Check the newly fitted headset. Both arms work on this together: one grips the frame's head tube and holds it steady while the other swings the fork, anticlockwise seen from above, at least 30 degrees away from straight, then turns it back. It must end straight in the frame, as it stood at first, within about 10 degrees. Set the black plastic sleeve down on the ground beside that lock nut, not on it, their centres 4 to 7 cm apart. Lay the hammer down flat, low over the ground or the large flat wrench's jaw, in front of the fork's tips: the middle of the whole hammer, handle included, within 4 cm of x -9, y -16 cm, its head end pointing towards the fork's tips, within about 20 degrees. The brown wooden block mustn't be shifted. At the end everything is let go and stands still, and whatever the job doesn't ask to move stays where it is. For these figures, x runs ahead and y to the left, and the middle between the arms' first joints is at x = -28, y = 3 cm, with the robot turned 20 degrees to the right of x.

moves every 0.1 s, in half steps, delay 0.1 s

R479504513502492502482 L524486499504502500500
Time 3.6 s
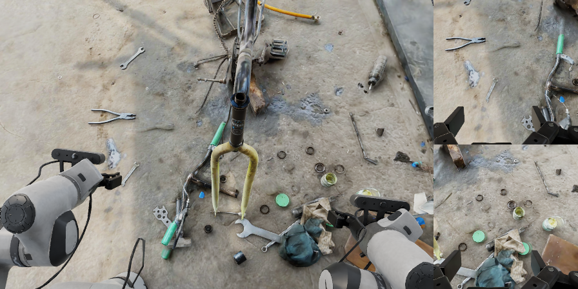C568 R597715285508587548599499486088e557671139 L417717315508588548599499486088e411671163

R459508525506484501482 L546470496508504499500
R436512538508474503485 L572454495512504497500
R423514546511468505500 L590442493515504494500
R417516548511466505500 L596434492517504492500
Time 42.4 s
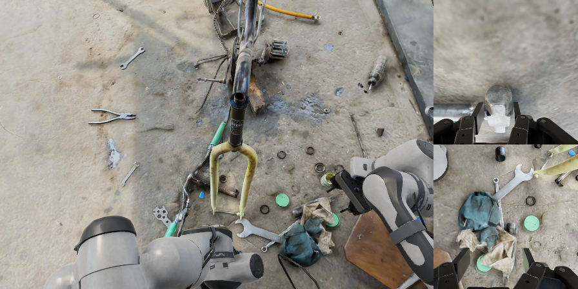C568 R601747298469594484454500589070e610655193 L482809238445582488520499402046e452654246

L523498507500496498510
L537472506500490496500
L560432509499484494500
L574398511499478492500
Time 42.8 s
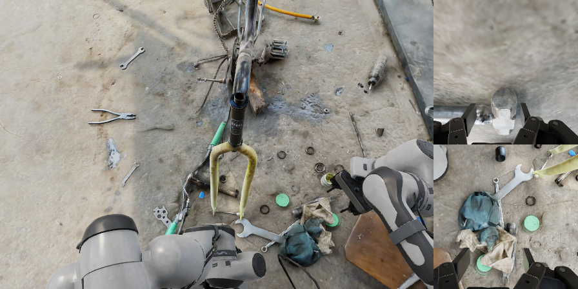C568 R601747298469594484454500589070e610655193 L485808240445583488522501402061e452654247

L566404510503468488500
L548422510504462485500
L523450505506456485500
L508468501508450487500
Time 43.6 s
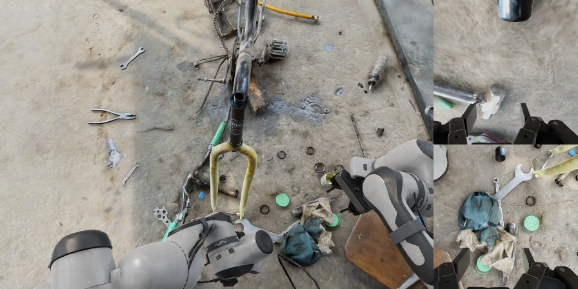C568 R601747298469594484454500589070e610655193 L497793242459588474558503418061e443648238

L501492510516444482500
L501492512518444482500
L500492514518444482500
L500492516518444482500
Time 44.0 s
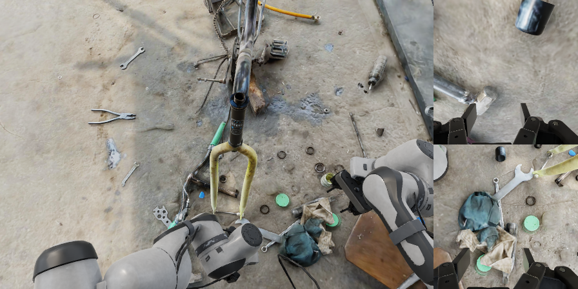C568 R601747298469594484454500589070e610655193 L499792242472591470577503437061e438646233

L500494518518444484500
L500494520518444484500
L507494525521444487504
L516492528521444491500
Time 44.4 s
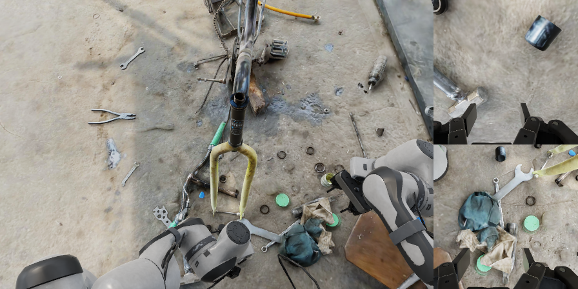C568 R601747298469594484454500589070e610655193 L501791243485594470591502459061e434644228

L526494531523444493500
L536498528524444495500
L539500525522444497500
L539502525522444497500
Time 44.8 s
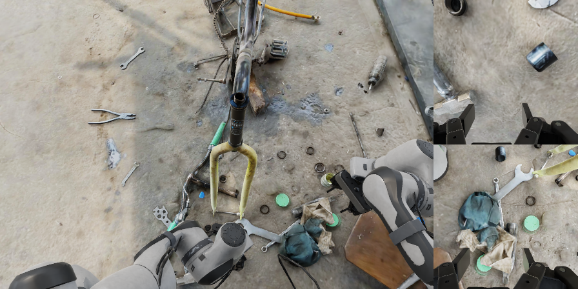C568 R601747298469594484454500589070e610655193 L506790246493597476599503484065e432644225

L540504531522446497500
L545504535522446499500
L547504535520446500500
L552506532520446500500
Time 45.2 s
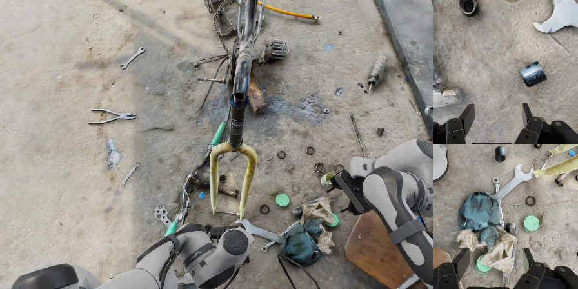C568 R601747298469594484454500589070e610655193 L512789248497599484599505511065e433644224

L552506530518448498500
L548508526516454496500
L543508523512462497500
L532506518507474495500
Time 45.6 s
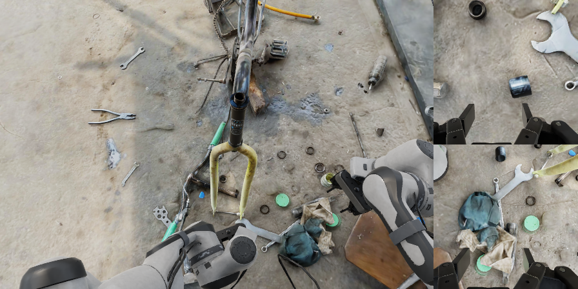C568 R601747298469594484454500589070e610655193 L517789251498600493594504535065e435645227

L528506517505478495500
L526504517507478495500
L526504517507478495500
L528504517507478495500
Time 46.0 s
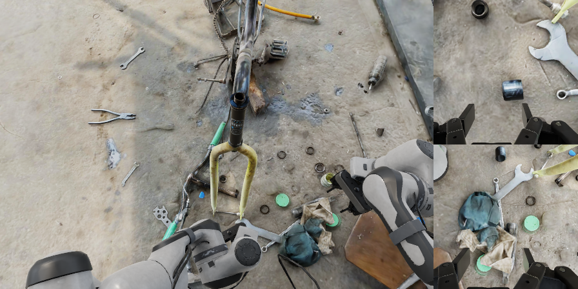C568 R601747298469594484454500589070e610655193 L520789253498600496589503546065e437645230

L530504514507478495500
L526504513505484495500
L519504510503490496500
L515504506501494494500
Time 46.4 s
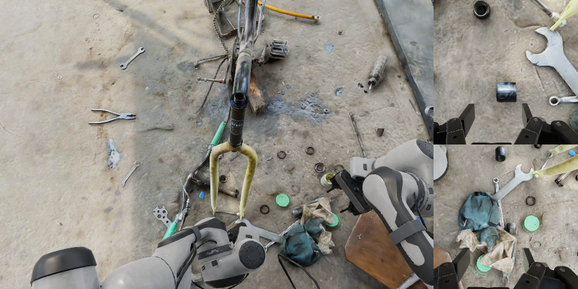C568 R601747298469594484454500589070e610655193 L523789254498600499585502553065e438645231

L511504507501496494500
L509502507501498494500
L509502507503498494500
L507502507
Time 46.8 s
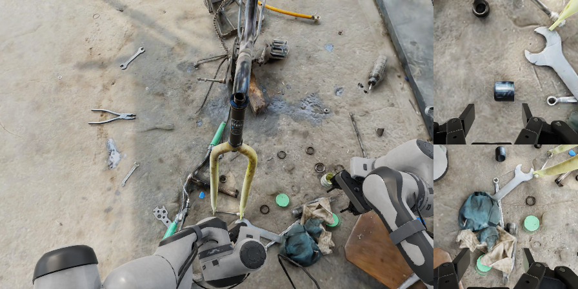C568 R601747298469594484454500589070e610655193 L524789254499600499584501555065e439646232

L502504504
L498504502
L496504500
L494502499
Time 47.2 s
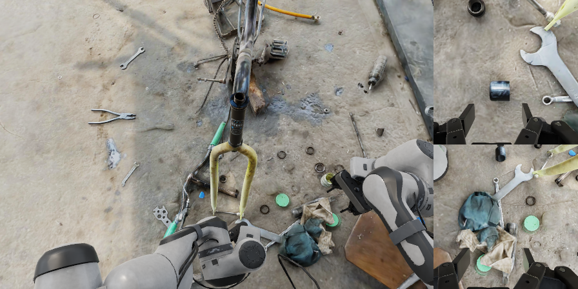C568 R601747298469594484454500589070e610655193 L525790255501600500583499555065e439646233

L494500499
L496500500
hold
hold
